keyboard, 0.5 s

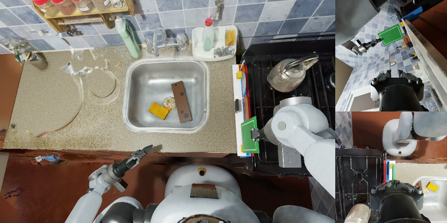R 191 748 105, -6 100 6, -100 -6 0, 6. L -207 845 84, 83 -26 49, -3 87 50, 22. Camera 1363, -15 95 27, 99 16 0

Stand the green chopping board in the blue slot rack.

R> d11 f7 s2 k1 e1 l2 x6
